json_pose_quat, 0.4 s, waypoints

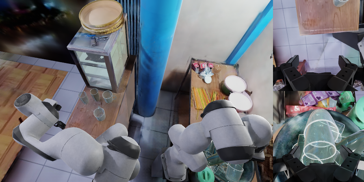R -19 -598 155, -37 7 -93, 18 98 0, 85. L 91 538 335, 2 2 -100, -26 -97 -2, 85. Camera -199 47 1207, 54 3 -84, 5 -100 0
{"right": {"position": [-0.019, -0.598, 0.155], "rotation": [0.192, -0.088, -0.977, -0.017], "gripper": 0.085}, "left": {"position": [0.091, 0.538, 0.335], "rotation": [0.010, -0.992, 0.129, -0.009], "gripper": 0.085}}

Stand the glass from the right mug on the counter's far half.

{"right": {"position": [-0.032, -0.597, 0.138], "rotation": [0.189, -0.087, -0.978, -0.016], "gripper": 0.045}}
